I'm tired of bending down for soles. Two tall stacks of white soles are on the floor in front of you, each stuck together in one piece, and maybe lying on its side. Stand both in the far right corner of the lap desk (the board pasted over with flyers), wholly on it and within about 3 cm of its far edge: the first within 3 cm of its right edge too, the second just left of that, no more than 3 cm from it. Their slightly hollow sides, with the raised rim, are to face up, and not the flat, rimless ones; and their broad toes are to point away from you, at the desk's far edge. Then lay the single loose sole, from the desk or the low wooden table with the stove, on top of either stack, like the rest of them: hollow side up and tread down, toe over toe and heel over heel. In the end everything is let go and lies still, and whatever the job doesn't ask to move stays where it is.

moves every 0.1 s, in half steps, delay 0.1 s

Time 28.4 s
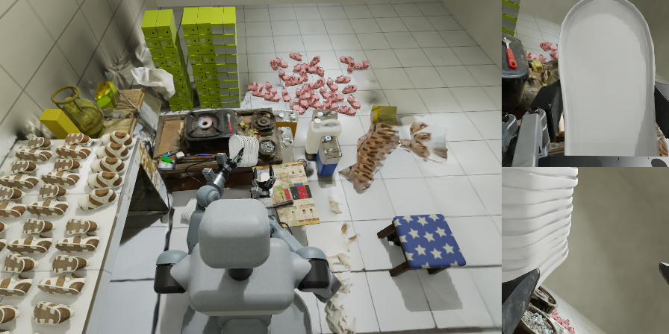C557 R511771431494458590571434474101e572793292 L481754445539507592584458467062e434797301

L543474523491500476490
L543472516494502479490e520494534
L533480509494502485490e489494528
L529488501495502490490
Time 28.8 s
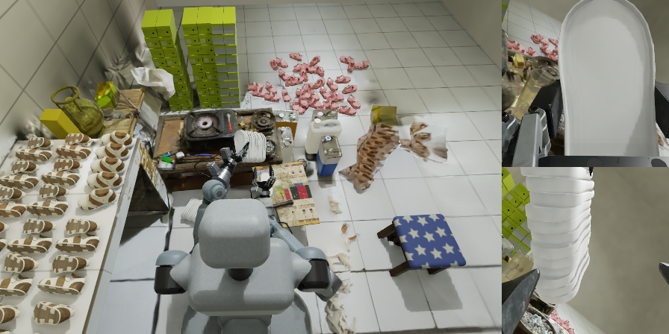C557 R511771431494457590571434474101e573792293 L488752449540508591578444471062e438796307

L534484499497504491490
L526484498499502491490e485496518
L519484500498502493490e467494523
L517486499499502496490
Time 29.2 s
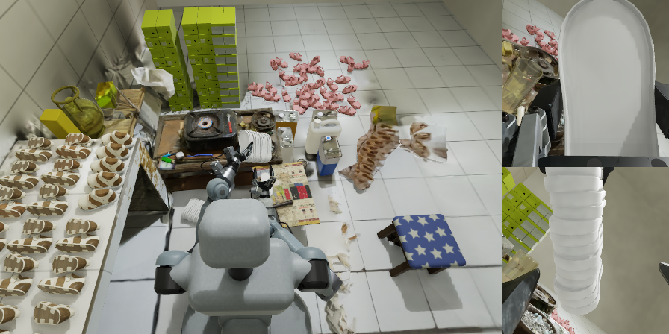C557 R511771431494458590571434474101e573792293 L494752449542509590574438472062e437796310

L516484501500502494490
L517486499500502494490e475494519
Re510496508 L515486499499502496490e460492525
Re510496508 L509486499
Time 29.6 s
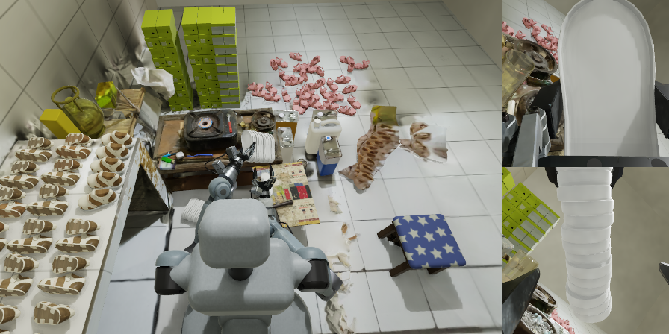C557 R511772431494458590571434474101e573792293 L497752449543510590571435473062e434795313

L506484500
L502486501e487496508
L499486502e487496508
L498486499
